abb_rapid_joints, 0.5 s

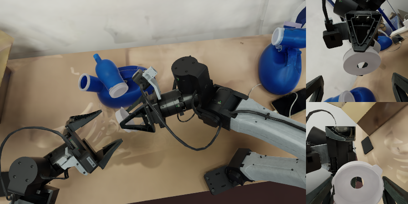R joints 31 65 46 -6 -49 28, 213 -30 260, 12 95 -28, 65 -29 -70, 62. L joints -36 72 20 64 41 30, 206 25 253, 22 -96 15, -75 -26 -61, 88. Camera 3 1 803, 38 -17 -91, -36 -93 3
T_ROB_R: MoveAbsJ [31.5,64.8,46.3,-6.5,-48.5,27.7], vmax, fine, tool0;
T_ROB_R: g_MoveTo 62.0;
T_ROB_L: MoveAbsJ [-35.6,72.4,19.6,64.1,41.0,30.2], vmax, fine, tool0;
T_ROB_L: g_MoveTo 88.2;

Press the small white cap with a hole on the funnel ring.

T_ROB_R: MoveAbsJ [33.1,65.3,44.1,2.2,-46.6,32.3], vmax, fine, tool0;
T_ROB_R: g_MoveTo 21.3;
T_ROB_L: g_MoveTo 88.7;
